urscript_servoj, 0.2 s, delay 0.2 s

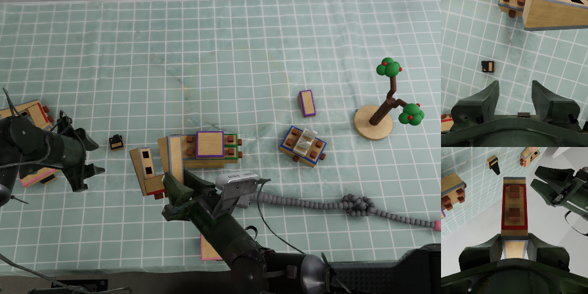R joints 81 85 -43 69 -45 -7, 208 61 215, 77 60 -24, -33 68 65, 31. L joints 1 78 -59 -19 66 -98, 273 237 151, 20 -28 -94, -95 -28 -12, 45. Camera 3 -12 856, 38 -1 -93, -3 -100 0
servoj([1.4126, 1.4829, -0.7486, 1.1994, -0.7783, -0.1180]) # right
rq_move(175) # right
servoj([0.0117, 1.3603, -1.0346, -0.3348, 1.1469, -1.7019]) # left
rq_move(139) # left

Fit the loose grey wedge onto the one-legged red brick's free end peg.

servoj([1.3407, 1.5300, -0.8456, 1.0706, -0.5897, -0.2772]) # right
rq_move(255) # right
servoj([0.1474, 1.5038, -1.1158, -0.2064, 1.1655, -1.7105]) # left
rq_move(137) # left
